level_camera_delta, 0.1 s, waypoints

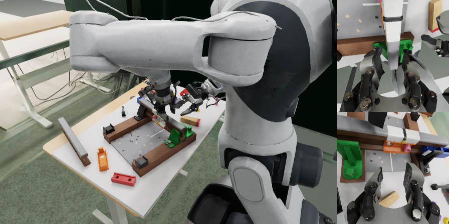R 52 586 798, -81 47 -35, -53 -33 78, 44. L 4 544 713, 18 98 6, 73 -17 66, 37. Camera 698, 0 60 80, 100 0 0

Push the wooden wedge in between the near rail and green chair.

R505488502498508490501 L470486485500500501501
